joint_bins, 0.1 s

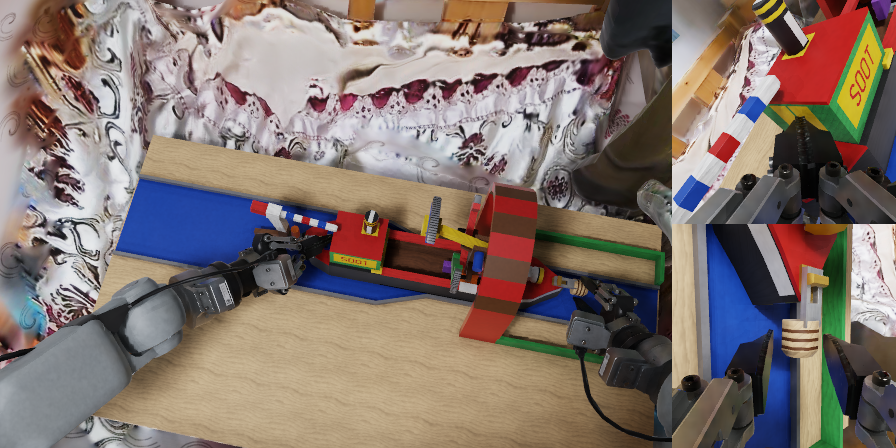R joints 18 9 -85 116 15 -24 -1, 494 -295 182, 72 16 -68, 70 -14 70, 34. L joints 9 -33 55 -91 -29 -16 9, 559 83 204, 55 -76 -35, -79 -34 -51, 0. Camera 106 59 1290, 40 1 -92, 3 -100 0

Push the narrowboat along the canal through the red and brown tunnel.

130 122 129 133 126 128 124 90 128 128 128 128 128 128 128 0
